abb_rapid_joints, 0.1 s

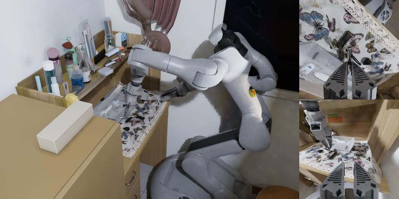R joints -113 3 4 -156 -9 -32 22, 346 -182 91, 82 21 -53, 25 -97 -1, 38. L joints -54 10 131 -98 -13 28 -53, 515 43 42, 23 16 -96, -56 83 0, 13. Camera -124 1236 1090, 31 -77 -56, -93 -37 0
T_ROB_R: MoveAbsJ [-113.3,2.8,3.9,-155.6,-9.0,-32.2,22.0], vmax, fine, tool0;
T_ROB_R: g_MoveTo 37.5;
T_ROB_L: MoveAbsJ [-53.7,9.7,131.0,-97.6,-12.7,28.0,-53.5], vmax, fine, tool0;
T_ROB_L: g_MoveTo 13.0;

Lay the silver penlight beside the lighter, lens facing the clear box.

T_ROB_R: g_MoveTo 38.4;
T_ROB_L: MoveAbsJ [-54.5,10.0,130.4,-98.4,-13.4,28.5,-54.0], vmax, fine, tool0;
T_ROB_L: g_MoveTo 8.3;
